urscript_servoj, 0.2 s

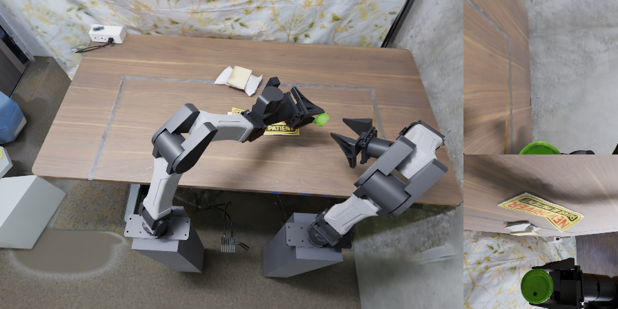R joints -45 91 60 -73 -62 77, 282 -291 186, 54 70 -46, -78 63 4, 69. L joints -46 117 73 33 16 -78, 334 -230 168, 46 -87 -18, -5 -22 97, 46. Camera -177 20 850, 47 1 -88, 5 -100 1
servoj([-0.7772, 1.5850, 1.0488, -1.2695, -1.0738, 1.3490]) # right
rq_move(16) # right
servoj([-0.8114, 2.0436, 1.2752, 0.5820, 0.2710, -1.3687]) # left
rq_move(96) # left

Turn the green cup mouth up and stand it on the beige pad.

servoj([-0.8357, 1.6149, 1.1021, -1.4109, -1.0454, 1.2337]) # right
servoj([-0.6864, 1.9616, 1.2914, 0.4195, 0.3232, -1.1058]) # left
rq_move(248) # left
